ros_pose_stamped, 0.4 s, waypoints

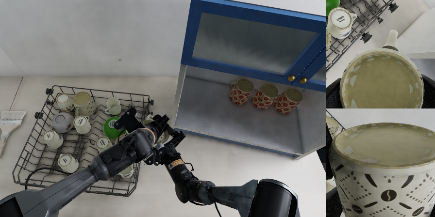R 321 -26 194, 91 38 -16, 41 -75 52, 86. L 305 -8 237, 53 -15 -83, 50 -73 45, 81. Camera 11 -2 871, 52 -7 -85, -6 -100 4
right_pose: {position: {x: 0.3212, y: -0.0264, z: 0.1941}, orientation: {x: 0.676, y: 0.348, z: 0.648, w: 0.049}}
right_gripper: {position: 0.0860}
left_pose: {position: {x: 0.3054, y: -0.0077, z: 0.2374}, orientation: {x: 0.901, y: 0.323, z: 0.235, w: 0.168}}
left_gripper: {position: 0.0808}

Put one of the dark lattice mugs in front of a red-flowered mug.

right_pose: {position: {x: 0.3232, y: -0.0265, z: 0.1961}, orientation: {x: 0.675, y: 0.347, z: 0.648, w: 0.050}}
right_gripper: {position: 0.0637}
left_pose: {position: {x: 0.3052, y: -0.0071, z: 0.2372}, orientation: {x: 0.902, y: 0.322, z: 0.237, w: 0.163}}
left_gripper: {position: 0.0995}
